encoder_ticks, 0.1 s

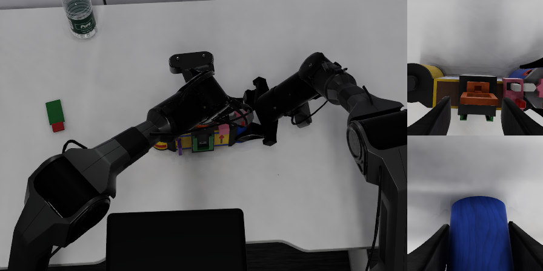R joints 13 126 -79 49 57 66, 380 -89 30, -3 61 -79, -100 -6 0, 49. L joints -49 118 -98 20 63 -61, 358 -4 136, 38 3 -92, 8 -100 0, 42. Camera -193 17 1144, 45 -2 -89, -5 -100 0
2192,3484,1146,2604,2692,2797,49,1489,3387,929,2275,2761,1351,42

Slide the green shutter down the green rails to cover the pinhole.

2192,3484,1146,2604,2692,2797,37,1480,3368,915,2266,2792,1363,41
